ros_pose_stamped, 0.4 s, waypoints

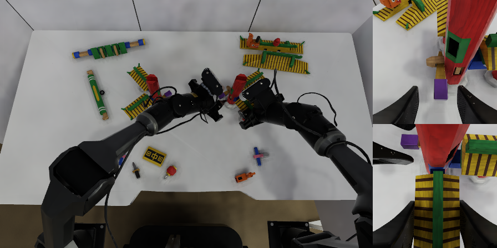R 375 -187 73, 41 29 -86, 60 -80 1, 43. L 422 -101 58, 41 -64 -65, -84 -54 0, 42. Camera 121 4 750, 29 0 -96, 0 -100 0
right_pose: {position: {x: 0.3753, y: -0.1866, z: 0.0735}, orientation: {x: -0.915, y: -0.310, z: -0.249, w: 0.077}}
right_gripper: {position: 0.0432}
left_pose: {position: {x: 0.4219, y: -0.1015, z: 0.0576}, orientation: {x: 0.796, y: -0.435, z: 0.369, w: 0.202}}
left_gripper: {position: 0.0421}

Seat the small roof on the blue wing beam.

right_pose: {position: {x: 0.3751, y: -0.1867, z: 0.0737}, orientation: {x: -0.915, y: -0.310, z: -0.248, w: 0.077}}
right_gripper: {position: 0.0000}
left_pose: {position: {x: 0.4232, y: -0.1073, z: 0.0563}, orientation: {x: 0.794, y: -0.438, z: 0.370, w: 0.203}}
left_gripper: {position: 0.0371}
